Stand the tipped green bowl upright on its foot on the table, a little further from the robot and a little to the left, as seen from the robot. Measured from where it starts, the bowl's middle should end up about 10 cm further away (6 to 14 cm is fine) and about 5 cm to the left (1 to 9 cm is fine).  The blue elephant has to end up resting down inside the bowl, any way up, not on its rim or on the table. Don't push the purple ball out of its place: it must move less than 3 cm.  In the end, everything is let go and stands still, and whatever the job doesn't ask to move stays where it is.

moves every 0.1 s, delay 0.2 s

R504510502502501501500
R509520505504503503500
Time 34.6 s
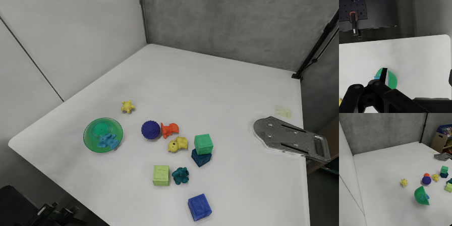C547 R396516314476597491418485556088e400444200

R517537510508505505500
R523550513511507507500
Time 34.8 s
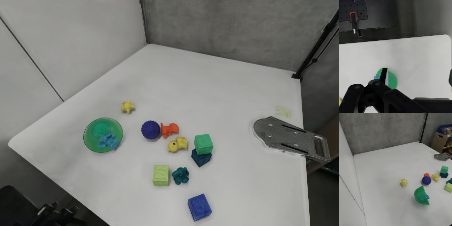C547 R397517314476597492419485556088e400444200

R528562515514509509500
R530568515516510510500
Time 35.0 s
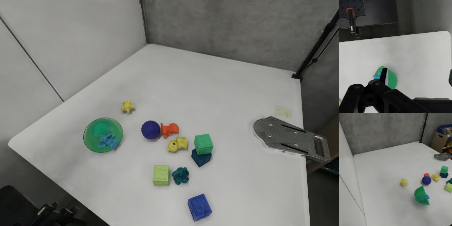C547 R399522316474597495420482558088e400444200

R531572516517510510500
R531573516517510510500
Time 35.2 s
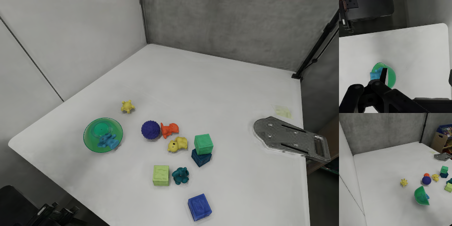C547 R403531318470595503424474560088e401444201

R531573518517510510500
R531573519517511509500
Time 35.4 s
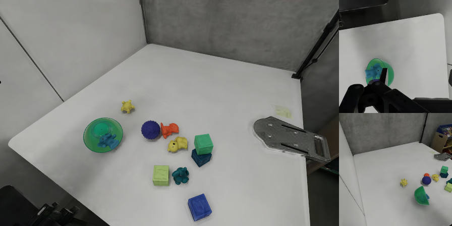C547 R408542321465593512429465561088e402444202

R530573522516511509500
R529575523516511508500
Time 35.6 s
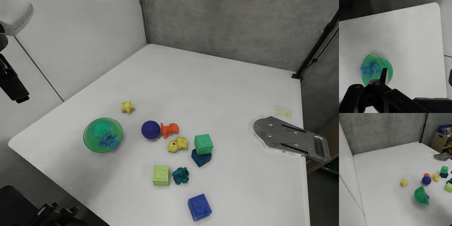C547 R412553323461589522434456561088e405443206

R529576525515510508500
R531578527515510507500
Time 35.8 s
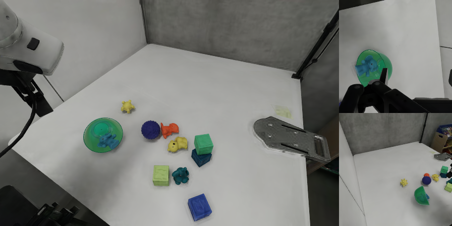C547 R416563326457584533441446561088e409442213

R530574528514510506500
R530569531513509505500
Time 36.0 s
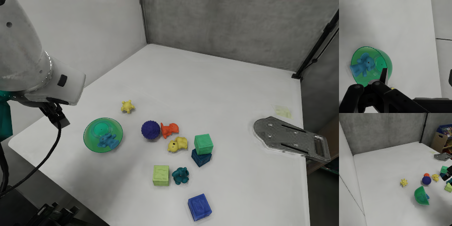C547 R419573328454578542448438559088e413442224

R524558530511507504500
R521548529510506504500
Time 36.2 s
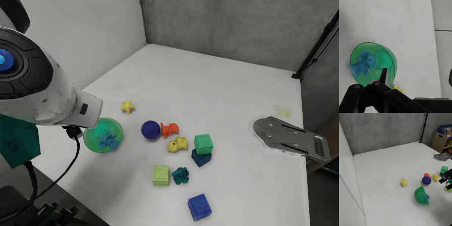C547 R422584330454573550454432557088e417444236

R517535525508505503500
R514525521507504502500
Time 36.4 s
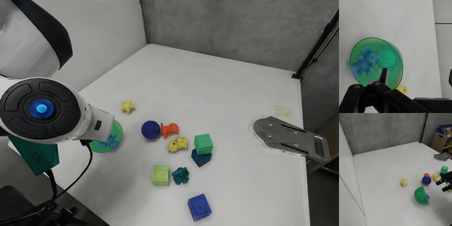C547 R425592333454569555459428555088e420448247

R510514516505502501500
R508505513504501500500
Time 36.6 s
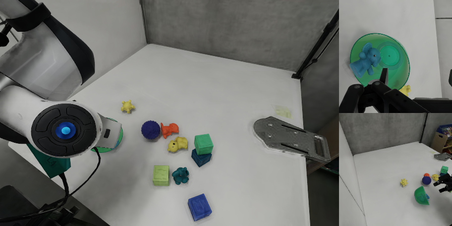C547 R427598335454566559461425554088e423451254

R507500510503501500500
R506497509503501499500
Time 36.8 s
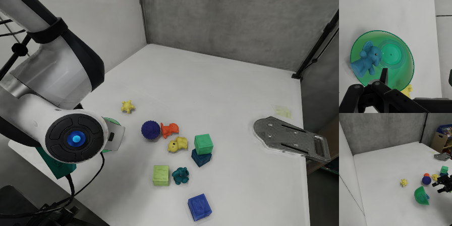C547 R427601336453565560462424553088e424453258

R506497507503501500500
R504498505
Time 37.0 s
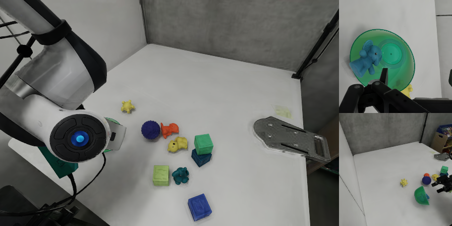C547 R428601337453565560462424553088e424454258

R503499502
hold
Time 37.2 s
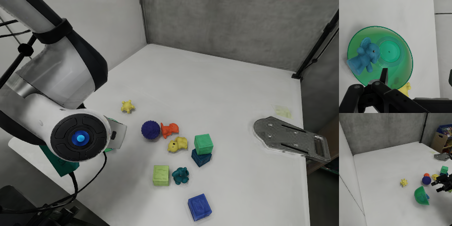C547 R428601338454564561462423552088e424454258

hold
hold
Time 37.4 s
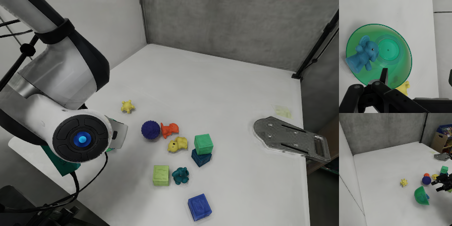C547 R429600339454563562462423551088e425454258

hold
hold
